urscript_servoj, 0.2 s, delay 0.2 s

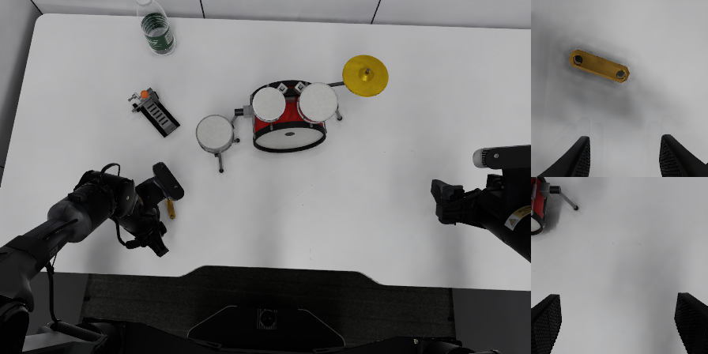R joints 10 60 -55 0 55 0, 268 -265 274, 56 11 -82, 16 -99 -2, 76. L joints -15 90 -38 -2 43 37, 213 250 46, -7 -3 -100, -75 -66 7, 45. Camera 100 16 864, 27 2 -96, 6 -100 0
servoj([0.1752, 1.0510, -0.9599, 0.0009, 0.9609, 0.0006]) # right
rq_move(61) # right
servoj([-0.2686, 1.5785, -0.6632, -0.0334, 0.7447, 0.6420]) # left
rq_move(140) # left

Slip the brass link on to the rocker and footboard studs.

servoj([-0.3674, 1.5553, -0.6212, 0.1550, 0.7114, 0.7481]) # left
rq_move(138) # left
